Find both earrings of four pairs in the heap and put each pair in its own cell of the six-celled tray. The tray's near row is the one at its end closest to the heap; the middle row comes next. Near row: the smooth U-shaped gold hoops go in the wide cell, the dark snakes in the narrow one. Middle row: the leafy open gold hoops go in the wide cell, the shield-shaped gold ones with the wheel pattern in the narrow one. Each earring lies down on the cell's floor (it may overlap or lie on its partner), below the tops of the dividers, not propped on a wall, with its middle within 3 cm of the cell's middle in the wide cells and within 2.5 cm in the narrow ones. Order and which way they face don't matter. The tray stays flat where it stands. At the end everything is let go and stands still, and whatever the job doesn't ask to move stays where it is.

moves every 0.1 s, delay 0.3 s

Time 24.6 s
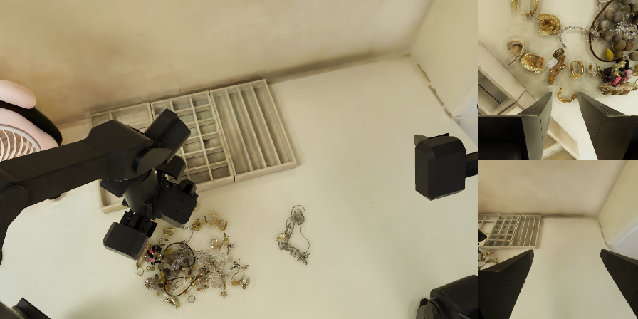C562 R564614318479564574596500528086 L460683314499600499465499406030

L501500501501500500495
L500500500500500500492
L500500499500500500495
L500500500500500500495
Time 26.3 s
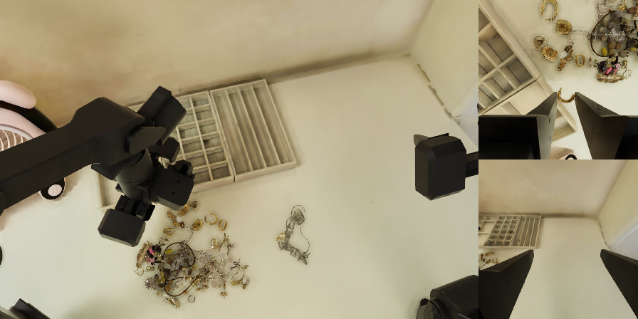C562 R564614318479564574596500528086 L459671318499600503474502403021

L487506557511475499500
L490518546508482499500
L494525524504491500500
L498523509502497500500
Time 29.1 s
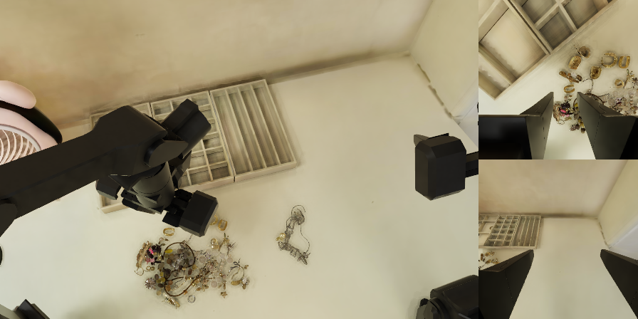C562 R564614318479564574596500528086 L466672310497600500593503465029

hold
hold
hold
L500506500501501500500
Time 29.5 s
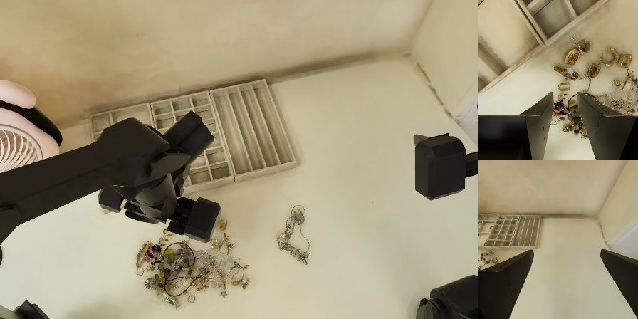C562 R564614318479564574596500528086 L466674308498600499595502468029

L500514499500502500500
L500518499
L501518499
L501513500
L500509499
L500504500
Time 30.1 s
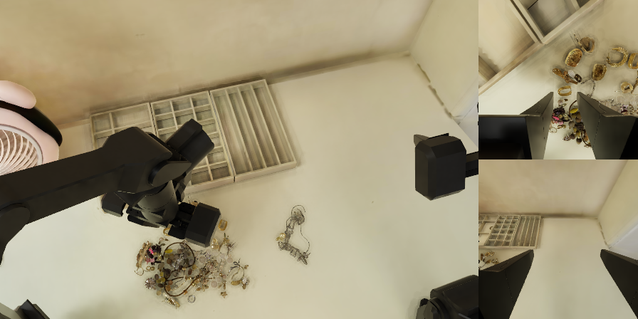C562 R564614318479564574596500528086 L466681308498600499594502467029

hold
hold
hold
hold
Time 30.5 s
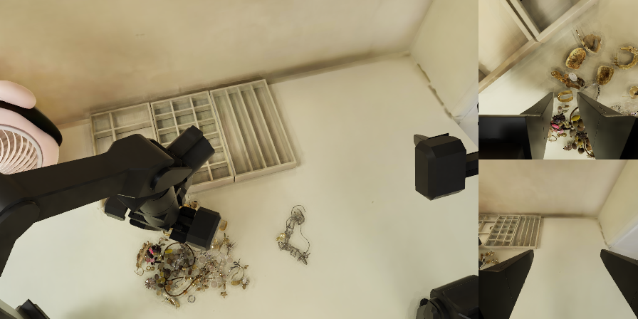C562 R564614318479564574596500528086 L466683308498600499594502467029

hold
L500500499500501500495
L501500499500501500495
L500500500500500500492
L499500500500500500492
L500500500501500500492
L500500499500500500493
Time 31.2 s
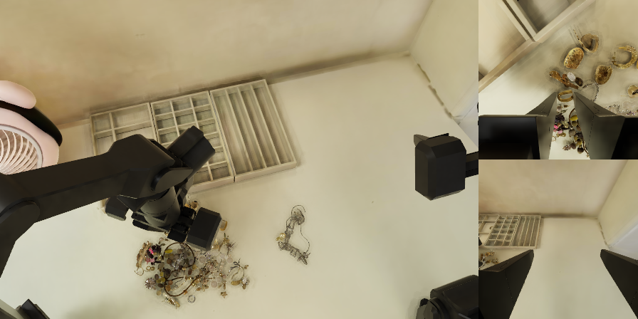C562 R564614318479564574596500528086 L467683307498600499594501466022

L500500500500500500495
L500500500500500500495
L500500500500500500506
hold
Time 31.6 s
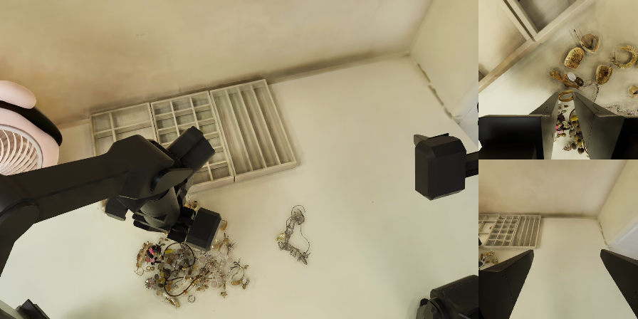C562 R564614318479564574596500528086 L466683308498600499594501466017

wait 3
L500494500500500500509
L499487500
L498473504500508500500
L497463508500515500500
L490470526501530500500
L482483541501542500500
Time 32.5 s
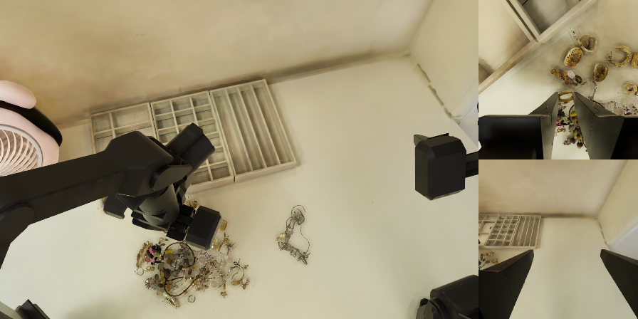C562 R564614318479564574596500528086 L466679308498600499594501465018

L479494549501549501500
L479498549501549501500
L484511538501537501500
L489523527501525500500
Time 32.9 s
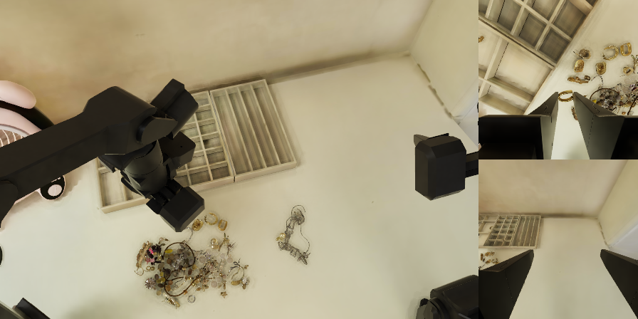C562 R564614318479564574596500528086 L462670319498600499569500427018

L496526512500511500500
L499521504500504500500
L500514501
L500510500
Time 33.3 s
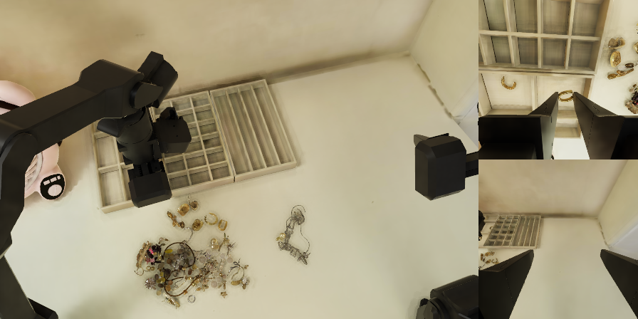C562 R564614318479564574596500528086 L456677333499600499527499404018

L500505500
hold
hold
hold
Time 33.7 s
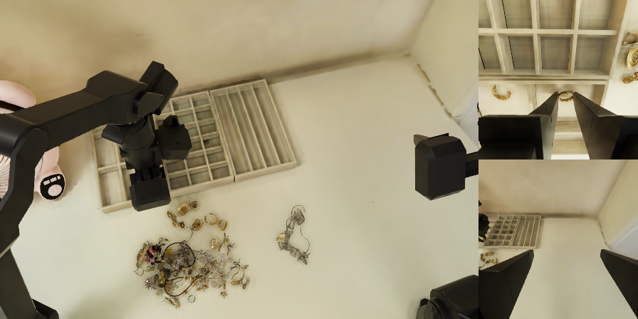C562 R564614318479564574596500528086 L456681333498600499528499404018

hold
L501499501500500500514
L500499501500500500507
L500493500
L500487499500500500495
L504476498501503500500
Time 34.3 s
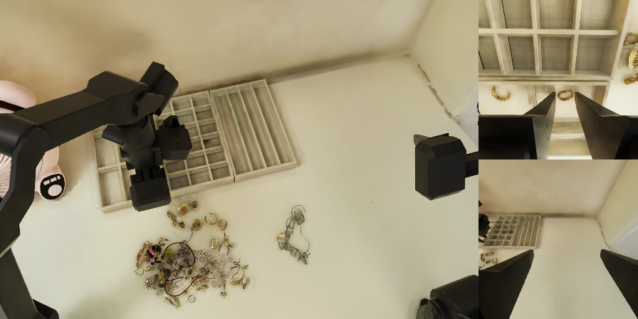C562 R564614318479564574596500528086 L456681333498600499528499404029

L508470495500506500500
L528477483500519500500
L546488472500530500500
L556496465500539500507
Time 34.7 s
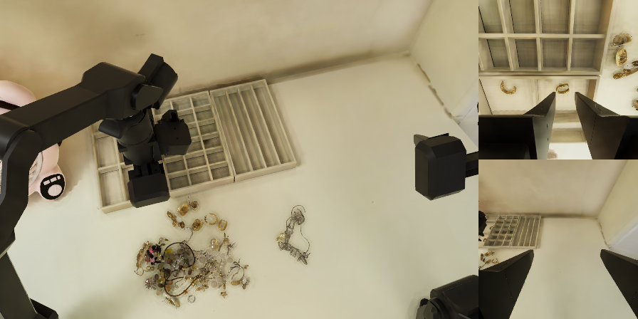C562 R564614318479564574596500528086 L457675333499600499526499403024

L557498464500541501507
L553502468501536500500
L548506471500531500500
L529511483500519500500
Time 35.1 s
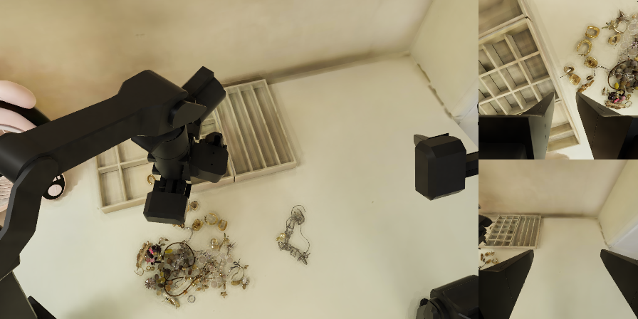C562 R564614318479564574596500528086 L478670320498600499476499403032

L515513492500510500500
L504508498
L501503499
hold
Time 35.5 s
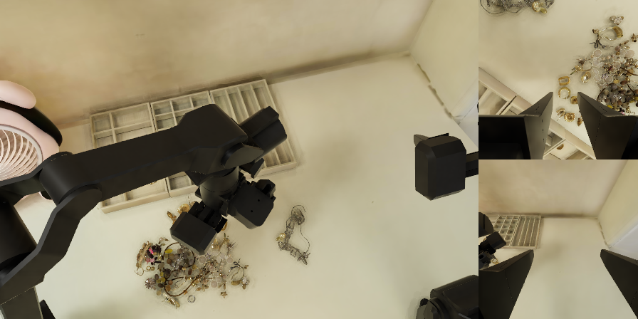C562 R564614318479564574596500528086 L491674312499600499448499415031

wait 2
L501507499
L502514498
L501518498
L500518499
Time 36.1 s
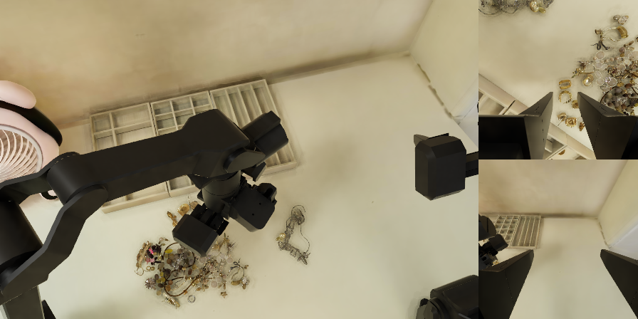C562 R564614318479564574596500528086 L491675312498600499448499415031

L500513500
L500509500
L501504501
hold
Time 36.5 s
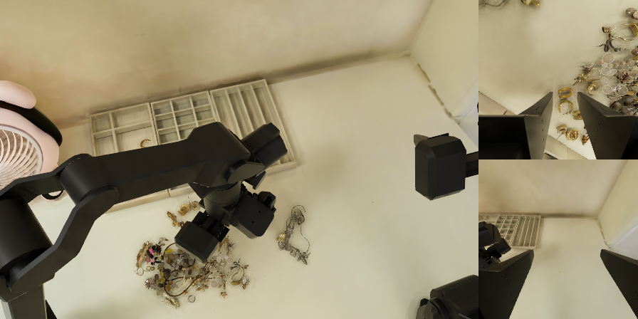C562 R564614318479564574596500528086 L491682311498600499447499415031

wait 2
L500501500500500500495
L500500500500500500495
L500501500500500500492
L500501499500500500492
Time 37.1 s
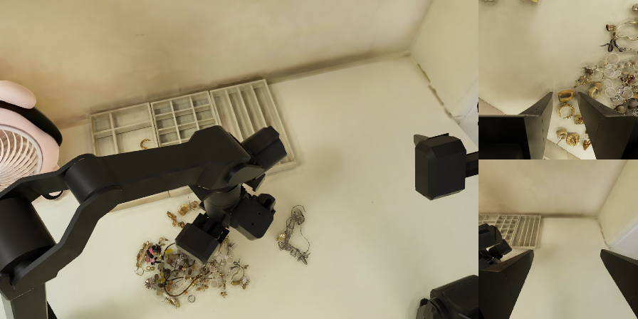C562 R564614318479564574596500528086 L491683311499600500447499415028

L499501499500500501495
L498500499500500501492
L500500500500500500495
L499501500500500500495
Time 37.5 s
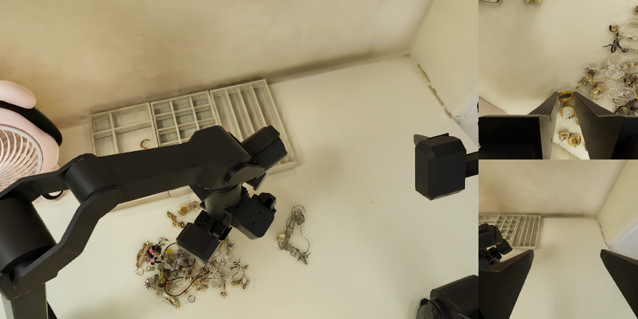C562 R564614318479564574596500528086 L491683312499600500447500415018

L500500500500500500493
L500500500500500500506
hold
hold
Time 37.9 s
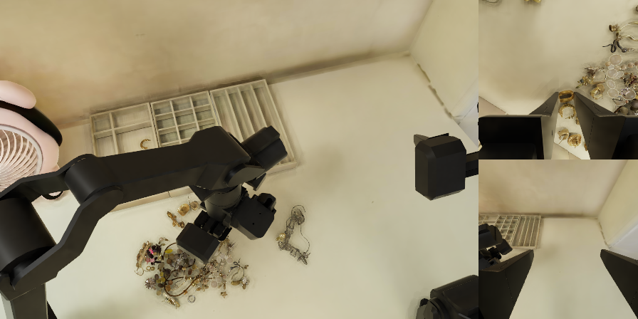C562 R564614318479564574596500528086 L491683312499600500447500415017

hold
L500494499500500500509
L499488499
L495473502500496500500
L492461504500492500500
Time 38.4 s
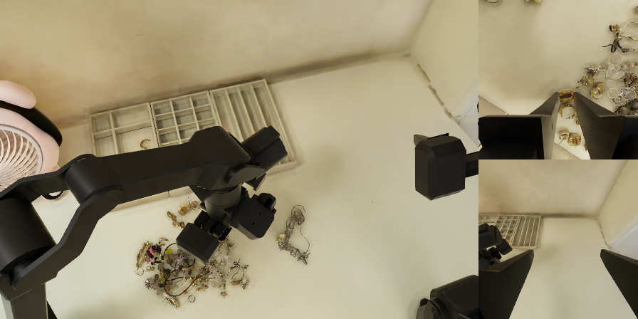C562 R564614318479564574596500528086 L491682311498600500447499415017

L471469516501481499500
L452484525501472499500
L442495530500467500500
L442497530500465500500
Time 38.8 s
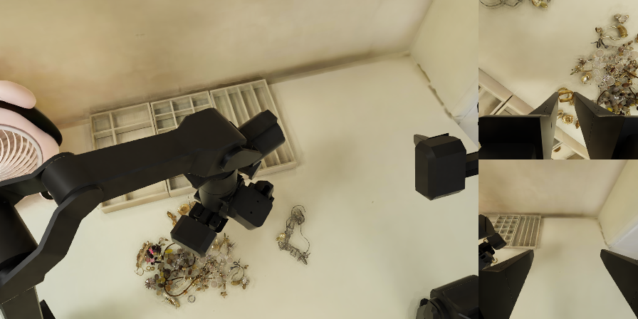C562 R564614318479564574596500528086 L488672312498600499454498411018

L442498529501466500500
L442499529501468500500
L457511522501477499500
L472523515500485499500
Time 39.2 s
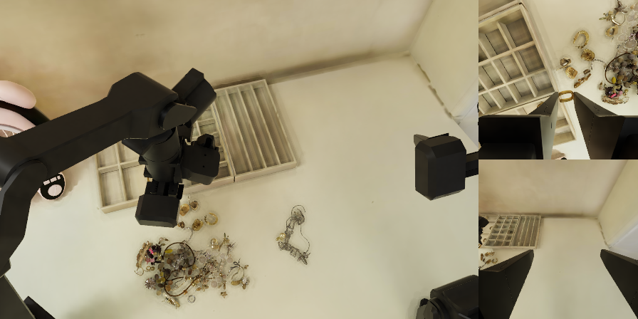C562 R564614318479564574596500528086 L463670325498600498505498400018

L488525507500494500500
L496520504
L501514501
L501509501
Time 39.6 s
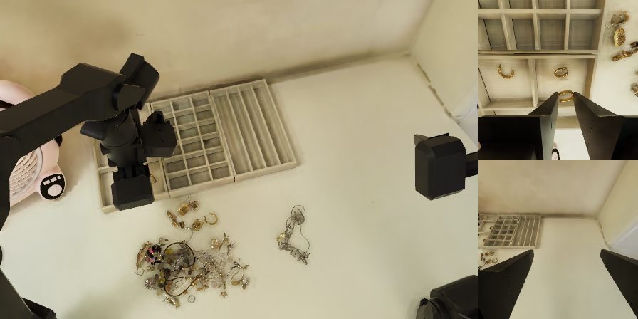C562 R564614318479564574596500528086 L450676331499600498527498404018

L500503501
hold
hold
hold
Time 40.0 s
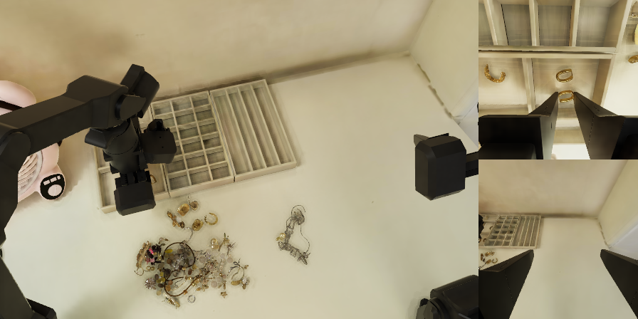C562 R564614318479564574596500528086 L450681331499600498528498404018

hold
L500499501500500500514
L500499501500500500507
L500493500
L500487500500500500495
L504477499501501500500
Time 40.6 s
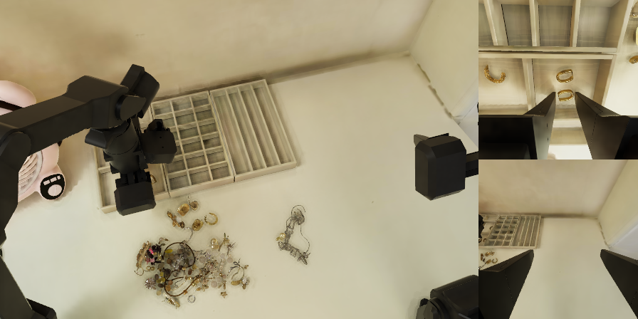C562 R564614318479564574596500528086 L450681331499600498528499404030

L507471497501503500500
L528477487500509500500
L547487477500514500500
L559495472500518500510
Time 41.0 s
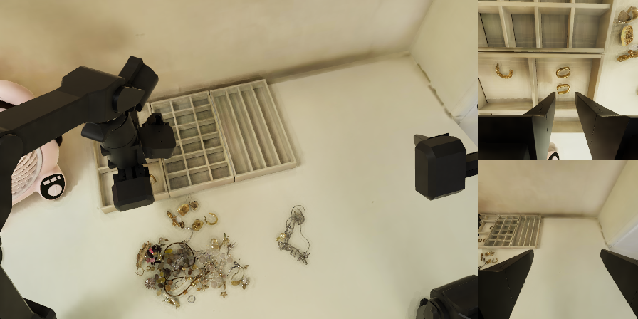C562 R564614318479564574596500528086 L451675331499600499527499404024

L560498472500519500510
L555502475500517500505
L549506477500514500500
L530510486500509500500
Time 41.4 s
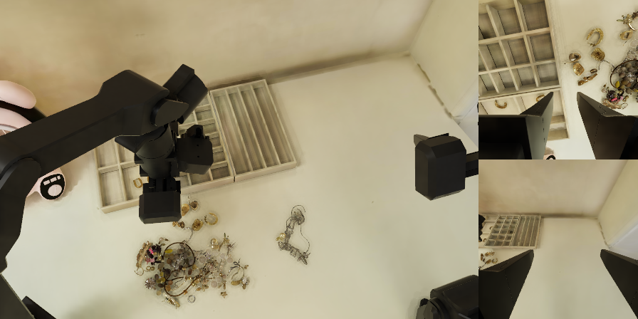C562 R564614318479564574596500528086 L472670321498600499504499400036

L515513494500505500500
L504509499
L502503499
hold
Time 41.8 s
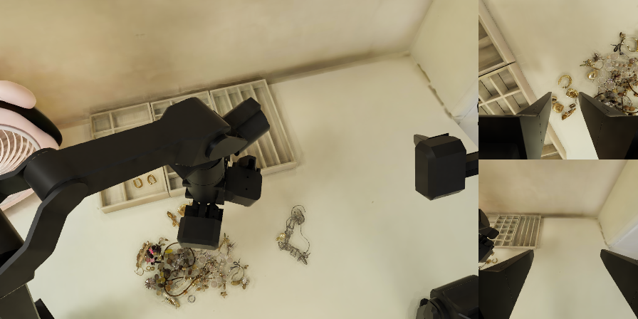C562 R564614318479564574596500528086 L485673315498600500490499401034

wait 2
L500507499500498500500
L501514499500495500500
L501518499500495500500
L501518499
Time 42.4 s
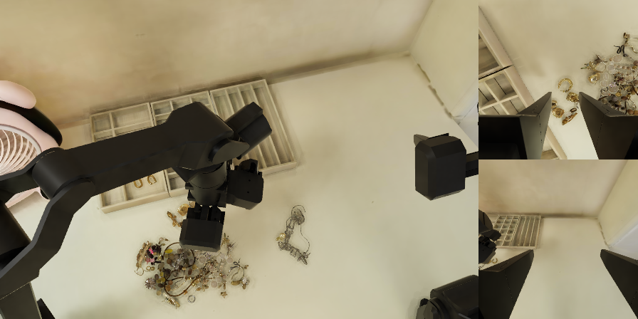C562 R564614318479564574596500528086 L485675314498600500489499401034

L500514499
L500509500
L500504500500500500495
L500501500500500500495
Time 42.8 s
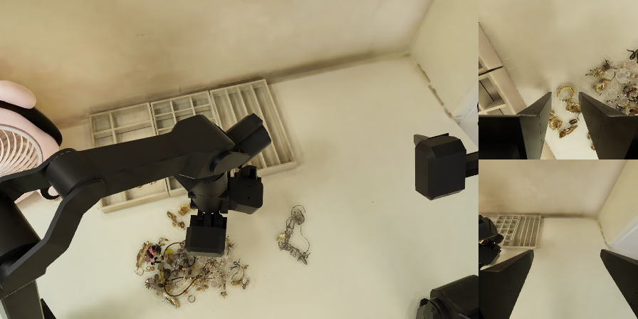C562 R564614318479564574596500528086 L486682314498600500494500400034

L500501500500500500492
L500501500499500500492
L500501499500500500495
L500501499500500500492
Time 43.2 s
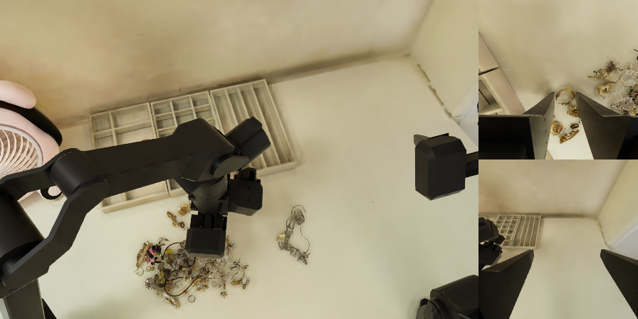C562 R564614318479564574596500528086 L486683314498600500495500400027

L500501499500500500495
L500500500500500500495
L500500500499500500506
L500500500
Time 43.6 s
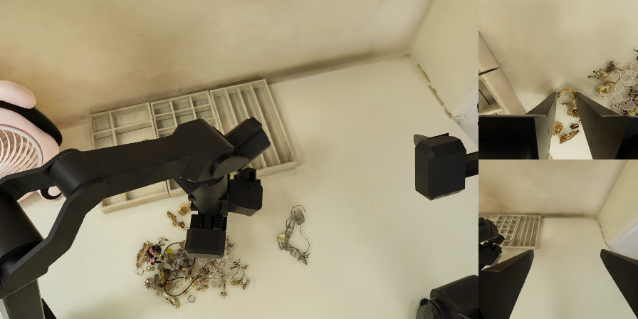C562 R564614318479564574596500528086 L486683314498600500494500400021

hold
hold
hold
L500492500500500500508
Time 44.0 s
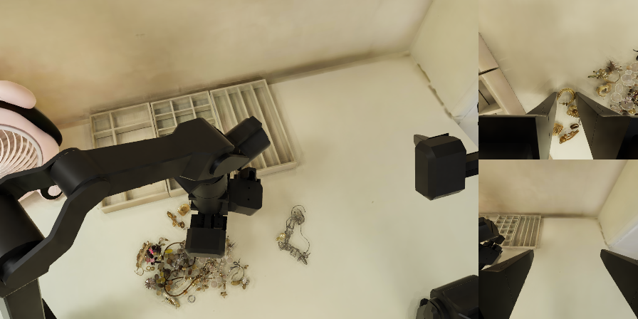C562 R564614318479564574596500528086 L486683314498600499495499400021

L499485499
L492470507502498500500
L485460513504496500500
L468470529507492501500
L453487541508489502500
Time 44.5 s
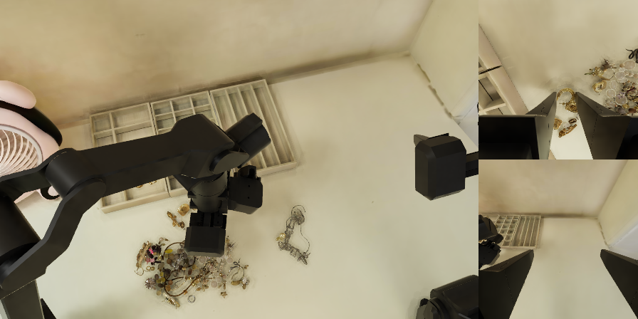C562 R564614318479564574596500528086 L485679314498600499495499400022

L445496548510487502500
L446495548511487501500
L447495548510488501500
L445495547509488501500
